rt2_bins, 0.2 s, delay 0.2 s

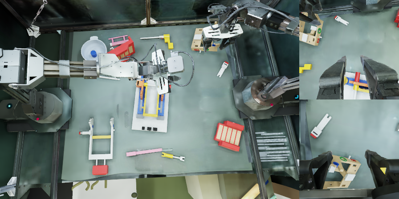R 195 -268 135, -8 9 -99, -11 99 9, 61. L 68 -99 187, 17 -75 -64, -98 -9 -16, 25. Camera -204 20 861, 26 -1 -97, -6 -100 -1

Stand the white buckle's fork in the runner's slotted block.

0 127 114 128 126 134 102 2 128 127 129 128 128 128 149
